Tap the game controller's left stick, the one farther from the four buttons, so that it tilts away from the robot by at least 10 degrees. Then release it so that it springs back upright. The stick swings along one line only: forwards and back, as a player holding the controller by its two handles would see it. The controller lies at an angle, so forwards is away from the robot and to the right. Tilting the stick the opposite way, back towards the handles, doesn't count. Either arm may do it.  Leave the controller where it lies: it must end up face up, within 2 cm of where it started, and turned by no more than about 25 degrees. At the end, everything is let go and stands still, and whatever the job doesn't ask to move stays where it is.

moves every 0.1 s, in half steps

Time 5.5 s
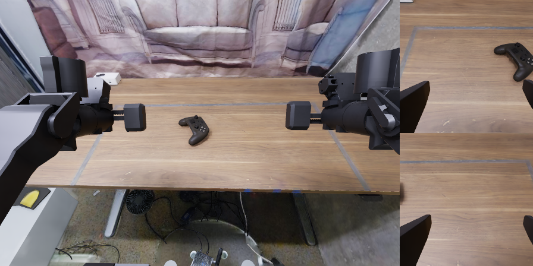C547 R569582343503562578600501496086 L443583346502563578600499498086

L504502508
L515504527500508500500
L531510552500516500500
L547518577498524499500
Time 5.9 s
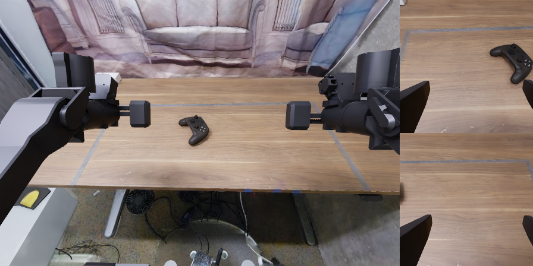C547 R569582343503562578600501496086 L447585354507563577600499491086

L565528596500530500500
L578542608501534498500
L590556613501536498500
L597570613500538497500
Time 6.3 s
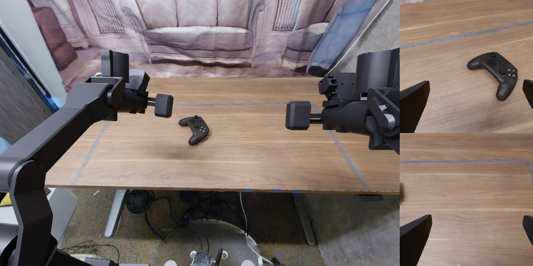C547 R569582343503562578600501496086 L463595376525564573595498469086

L604586608501540498500
L608600596502540497500
L606604582502538497500
L599604564502536497500
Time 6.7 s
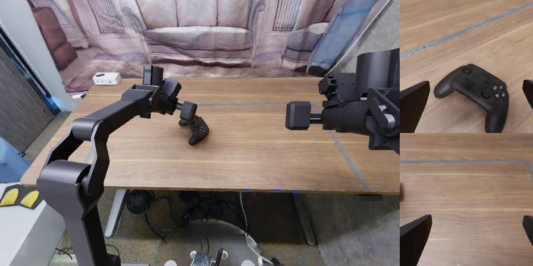C547 R569582343503562578600501496086 L483616394545563563583496445086

L588598550502532497500
L573586533502526497500
L555566520504518498500
L533538510503512500500
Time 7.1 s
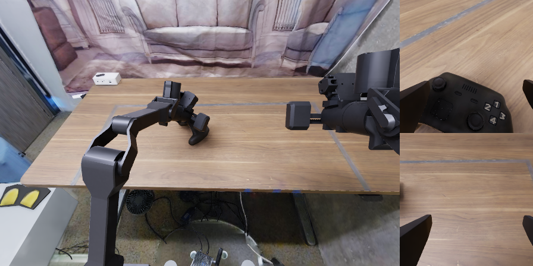C547 R569582343503562578600501496086 L497632400556561556573496432086

L514512505
L503498502
L502496501
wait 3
L504504505
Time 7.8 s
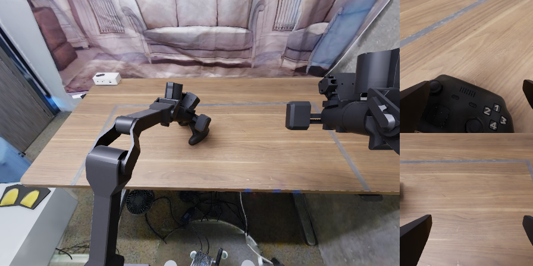C547 R569582343503562578600501496086 L498633401557561555572496430086

L503510510
L504512511
L502508507
L504508505
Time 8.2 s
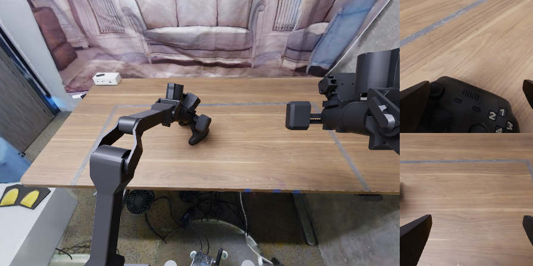C547 R569582343503562578600501496086 L498635402557561555572496430086

L506510505
L509512505
L506506505
L504506505
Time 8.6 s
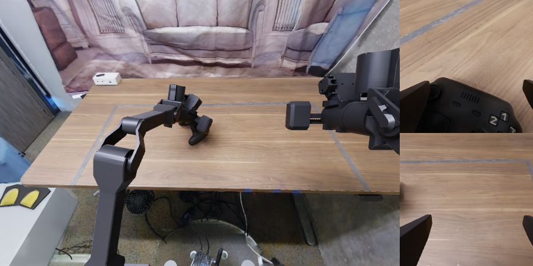C547 R569582343503562578600501496086 L499637403557561555572496430086

L504506505
L506508502
L504506501
L507508501
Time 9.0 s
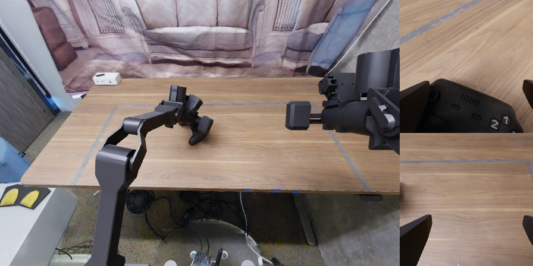C547 R569582343503562578600501496086 L500638404557561555572497430086

L506508502
L506510502
L502506501
L502506501
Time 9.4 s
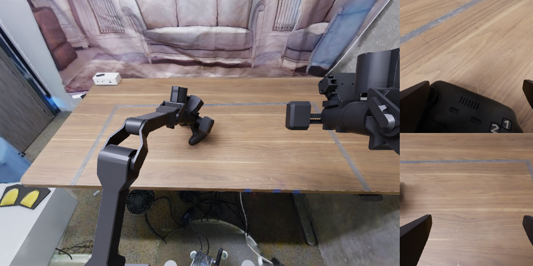C547 R569582343503562578600501496086 L501639404557561556571497430086

L504510501
L506512499
L503512500
L501510498
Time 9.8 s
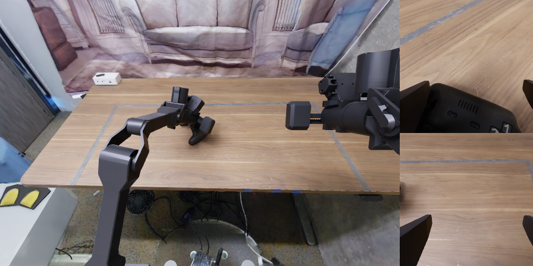C547 R569582343503562578600501496086 L502639404557560556571497430086

L501508498
L501508498
L500508497
L501506498
L498506499
L498504499
L501504498
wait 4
L499496502
L499492502
L499484502
L497480500
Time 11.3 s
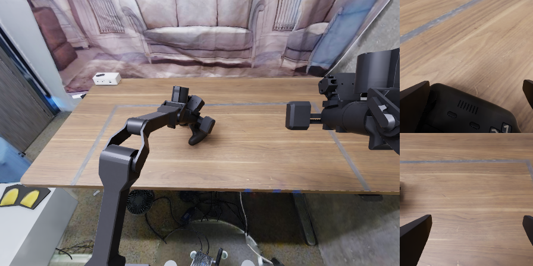C547 R569582343503562578600501496086 L502639404557561555572497430086

L496470502
L494464501
L496460502
L493460499
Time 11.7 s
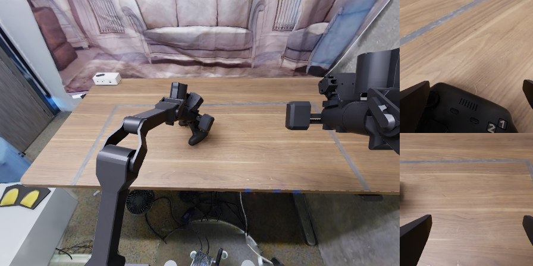C547 R569582343503562578600501496086 L501636404556562554572495431086

L491460495
L489462491
L490460490
L491464493
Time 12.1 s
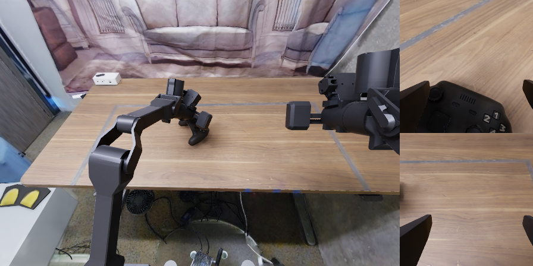C547 R569582343503562578600501496086 L498631401556562554572495431086

L490466490
L491468485
L489466484
L491472488
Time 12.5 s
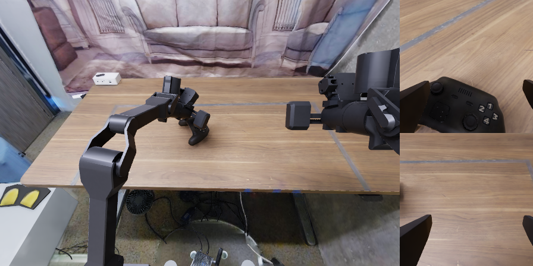C547 R569582343503562578600501496086 L496627398556562554572495431086

L497478498
L502486501
L500484503
L500484503
L502486504
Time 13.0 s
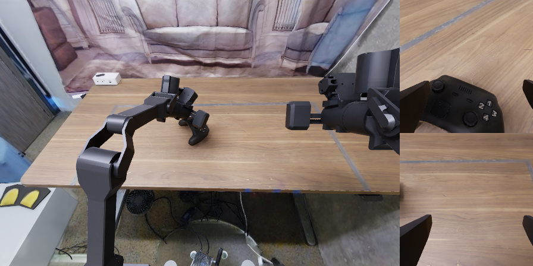C547 R569582343503562578600501496086 L496626398556562554572495431086

L502486504
L500488503
L500492500
hold
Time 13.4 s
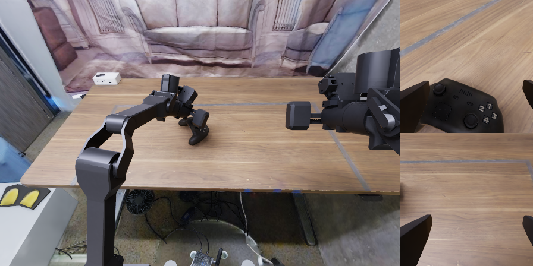C547 R569582343503562578600501496086 L496625398557561555572496431086

hold
hold
hold
hold
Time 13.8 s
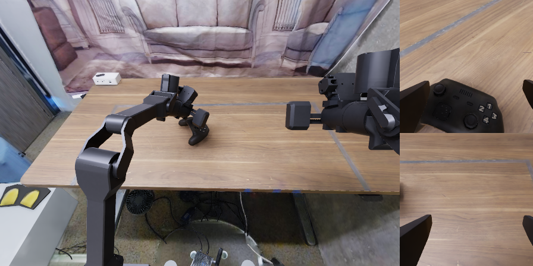C547 R569582343503562578600501496086 L496625398557561555572496431086

hold
hold
hold
hold
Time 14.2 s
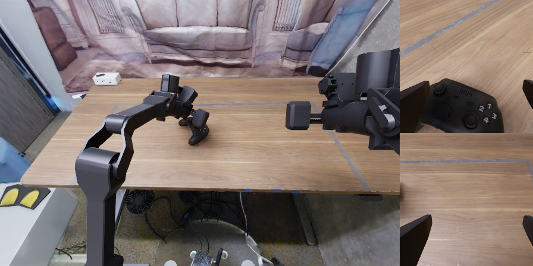C547 R569582343503562578600501496086 L496625398557561555572496431086

hold
hold
hold
hold
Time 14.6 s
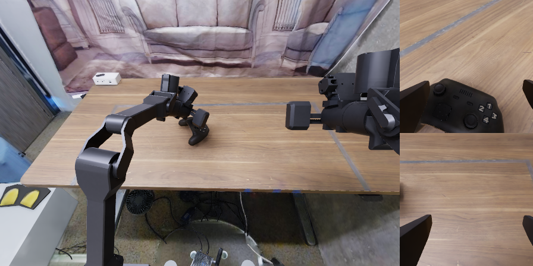C547 R569582343503562578600501496086 L496625398557561555572496431086

done
